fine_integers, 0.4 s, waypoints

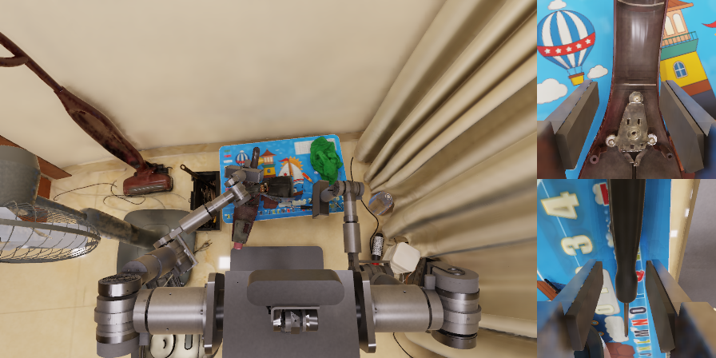R 394 -157 43, 1 21 -98, -100 7 0, 24. L 556 120 93, 47 -19 -86, -20 -97 10, 35. Camera 56 42 1448, 32 0 -95, -1 -100 0
39427,-15673,4289,-20383,21772,2207,2397,55569,12047,9347,28805,-2574,7583,3477

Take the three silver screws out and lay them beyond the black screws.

39468,-15851,4271,-20383,21790,2178,2645,55565,12043,9348,28805,-2578,7584,3422
